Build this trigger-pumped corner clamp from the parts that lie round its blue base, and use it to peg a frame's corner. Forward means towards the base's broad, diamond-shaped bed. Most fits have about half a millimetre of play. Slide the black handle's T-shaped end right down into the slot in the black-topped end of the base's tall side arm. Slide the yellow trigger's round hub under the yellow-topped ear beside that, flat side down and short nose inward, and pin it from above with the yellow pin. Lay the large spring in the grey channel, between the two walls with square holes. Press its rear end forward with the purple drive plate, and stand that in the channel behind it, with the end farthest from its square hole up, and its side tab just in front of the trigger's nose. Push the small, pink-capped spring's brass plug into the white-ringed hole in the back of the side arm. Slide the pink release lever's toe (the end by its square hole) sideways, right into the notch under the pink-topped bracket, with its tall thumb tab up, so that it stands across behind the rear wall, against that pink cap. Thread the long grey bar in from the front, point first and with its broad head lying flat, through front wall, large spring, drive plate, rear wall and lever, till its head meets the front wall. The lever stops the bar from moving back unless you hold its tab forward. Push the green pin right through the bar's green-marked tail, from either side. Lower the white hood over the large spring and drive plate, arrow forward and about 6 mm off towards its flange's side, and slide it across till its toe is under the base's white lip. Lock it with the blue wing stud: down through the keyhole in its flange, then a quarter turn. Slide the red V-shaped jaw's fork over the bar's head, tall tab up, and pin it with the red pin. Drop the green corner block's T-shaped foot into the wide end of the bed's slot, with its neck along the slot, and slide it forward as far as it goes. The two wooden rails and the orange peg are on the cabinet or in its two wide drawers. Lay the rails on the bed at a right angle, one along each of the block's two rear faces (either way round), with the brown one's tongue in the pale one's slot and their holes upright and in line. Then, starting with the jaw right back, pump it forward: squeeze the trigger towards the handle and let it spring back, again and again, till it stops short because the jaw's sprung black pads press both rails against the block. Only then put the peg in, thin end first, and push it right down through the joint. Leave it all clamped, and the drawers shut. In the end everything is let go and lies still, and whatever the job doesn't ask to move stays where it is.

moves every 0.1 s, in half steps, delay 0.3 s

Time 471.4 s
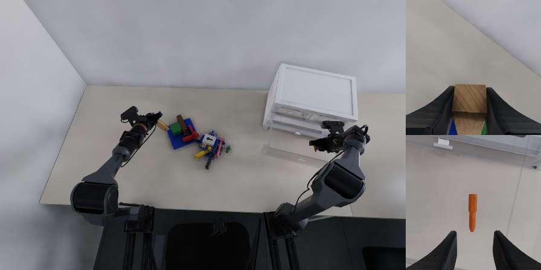C562 R627721344501597525600501491032 L437706379507560580582451529026

L479538485474468469490
L485538485474468469490
L487538485474468469490
L491536482474468467490
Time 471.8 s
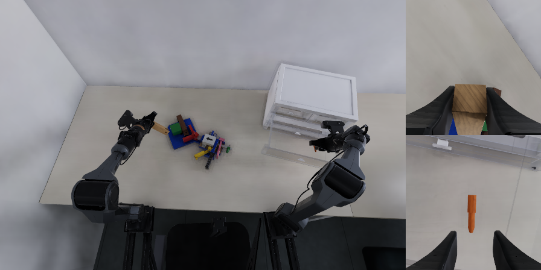C562 R627721344502597525600501491032 L433713376504570572566444551026

L495534482474470467490
L501532482474470467490
L505528482474470465490
L509526482474470465490
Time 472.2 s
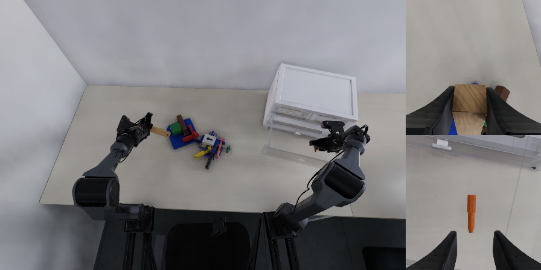C562 R627721344502597525600501491032 L432718372505578562545443569026

L511524481474472465490
L515522481476472463490
L517520483476472463490
L521516485476474463490
